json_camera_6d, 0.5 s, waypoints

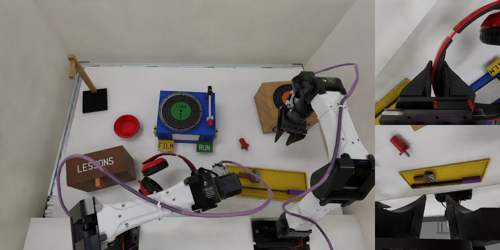R 339 51 773, -5 50 87, 96 26 -9, 36. L 2 238 699, -5 24 97, -69 -71 14, 16. Camera 887, 2 -41 -91
{"right": {"position": [0.339, 0.051, 0.773], "rotation": [0.273, -0.828, 0.490, 0.961, 0.262, -0.093], "gripper": 0.036}, "left": {"position": [0.002, 0.238, 0.699], "rotation": [-0.724, 0.661, -0.199, -0.688, -0.711, 0.144], "gripper": 0.016}}

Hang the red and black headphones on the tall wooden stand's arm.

{"right": {"position": [0.400, 0.119, 0.725], "rotation": [0.871, -0.378, 0.313, 0.471, 0.824, -0.316], "gripper": 0.036}, "left": {"position": [0.040, 0.075, 0.662], "rotation": [-0.265, 0.912, 0.313, -0.950, -0.302, 0.075], "gripper": 0.000}}
